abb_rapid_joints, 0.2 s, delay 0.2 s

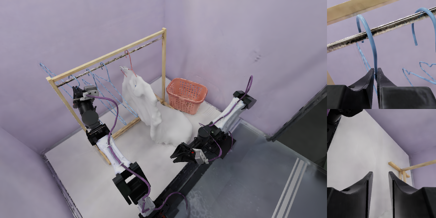R joints 81 65 29 28 -2 -53, 75 67 209, 11 98 -14, 62 4 78, 26. L joints -6 100 92 40 10 15, 536 230 508, 81 -26 52, -10 -95 -31, 6. Camera -105 333 990, 44 -46 -77, -72 -70 0
T_ROB_R: MoveAbsJ [81.3,64.5,29.0,27.6,-2.0,-52.5], vmax, fine, tool0;
T_ROB_R: g_MoveTo 26.1;
T_ROB_L: MoveAbsJ [-5.8,100.0,92.2,40.2,9.7,14.5], vmax, fine, tool0;
T_ROB_L: g_MoveTo 5.9;

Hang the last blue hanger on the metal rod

T_ROB_L: MoveAbsJ [-4.5,97.6,103.2,9.8,15.5,4.9], vmax, fine, tool0;
T_ROB_L: g_MoveTo 0.0;
